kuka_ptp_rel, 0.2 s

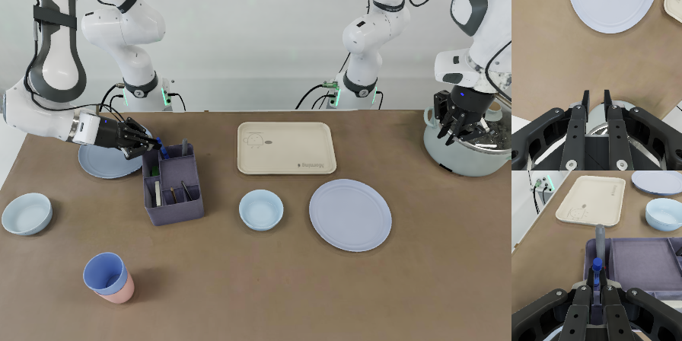R joints 4 -4 -13 -137 51 101 -134, 414 -272 134, -18 79 -58, 98 20 -3, 9. L joints 30 -7 -32 -105 0 99 66, 529 424 290, -1 7 -100, -90 -44 -2, 21. Camera 1041 -33 886, -58 3 -81, 3 100 2

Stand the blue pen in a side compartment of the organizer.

R: PTP_REL {A1 -0.03, A2 0.02, A3 0.01, A4 -0.13, A5 0.11, A6 0.12, A7 -0.39}
R: GRIP(0.2)
L: GRIP(21.2)
